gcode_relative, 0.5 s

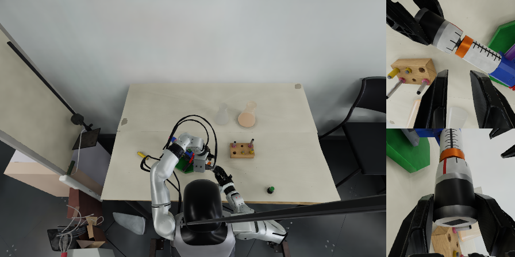R 259 -82 102, 91 39 -16, 27 -25 93, 38. L 296 -36 162, 7 -27 -96, 25 94 -25, 21. Camera -96 17 1053, 53 1 -85, -3 -100 -3

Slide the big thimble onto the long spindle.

T1 G91 G1 X6.2 Y7.3 Z0.1 A0.0 B0.1 C-0.1 S0.0
T2 G91 G1 X0.0 Y0.0 Z0.0 A0.0 B0.0 C0.0 S22.7
